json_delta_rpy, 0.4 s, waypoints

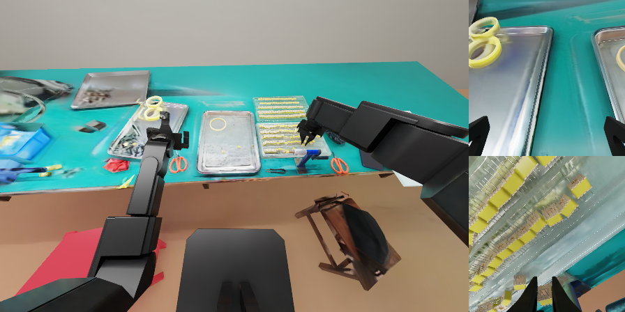R 616 -301 55, -22 -1 -98, -61 -78 14, 12. L 611 270 119, 85 9 -52, 1 -99 -16, 99. Base. Camera 220 24 596, 51 -1 -86, 0 -100 2

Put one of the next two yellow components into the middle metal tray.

{"right": {"position": {"x": -1.1, "y": -0.8, "z": -13.9}, "rotation": {"roll": -0.2, "pitch": -0.1, "yaw": -0.3}, "grip": 0.07}, "left": {"position": {"x": 0.0, "y": -0.1, "z": -0.2}, "rotation": {"roll": 0.0, "pitch": 0.1, "yaw": 0.0}}, "base": {"forward": -0.1, "left": -0.2, "turn_left": 0.0}}
